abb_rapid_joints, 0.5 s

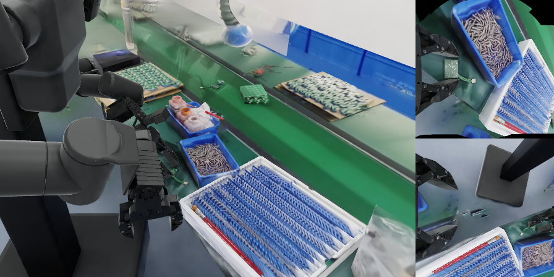R joints -106 -99 123 -120 -7 2 70, 295 -352 150, -8 30 -95, 96 27 0, 79. L joints 17 12 -37 -129 34 60 49, 288 0 17, 59 -14 -79, -23 -97 0, 54. Camera 415 -842 736, -1 82 -58, 100 2 1
T_ROB_R: MoveAbsJ [-105.7,-99.4,123.2,-120.0,-7.3,2.3,70.1], vmax, fine, tool0;
T_ROB_R: g_MoveTo 79.3;
T_ROB_L: MoveAbsJ [17.3,12.2,-36.9,-129.2,33.9,59.8,48.8], vmax, fine, tool0;
T_ROB_L: g_MoveTo 54.2;

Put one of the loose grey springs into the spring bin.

T_ROB_R: g_MoveTo 79.7;
T_ROB_L: MoveAbsJ [17.9,11.0,-33.0,-132.5,38.3,64.4,49.6], vmax, fine, tool0;
T_ROB_L: g_MoveTo 54.6;
